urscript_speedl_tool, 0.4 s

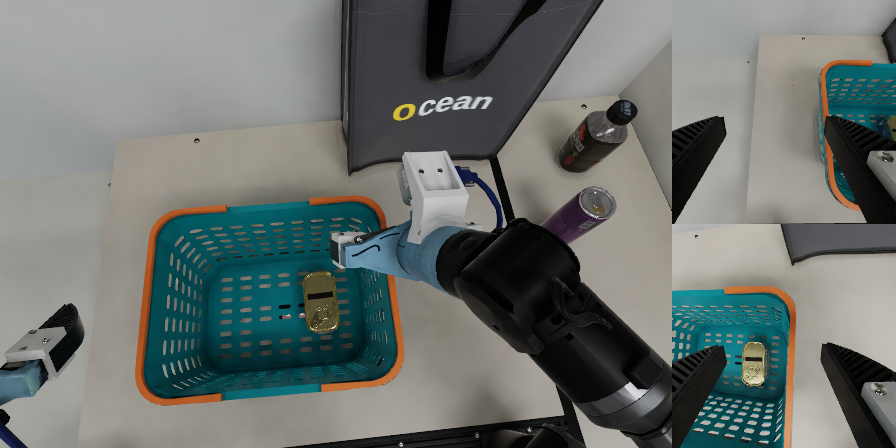R 60 471 175, -24 86 44, 97 20 15, 92. L -341 424 63, -7 72 69, 99 0 10, 94. Camera 699, -1 92 38, 100 1 0

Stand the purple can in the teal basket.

speedl(in_tool([0.040, 0.285, -0.027, -0.17, 0.07, 0.12]), a=5) # right
rq_move(9) # right
speedl(in_tool([0.000, 0.000, 0.000, 0.00, 0.00, 0.00]), a=5) # left
rq_move(0) # left
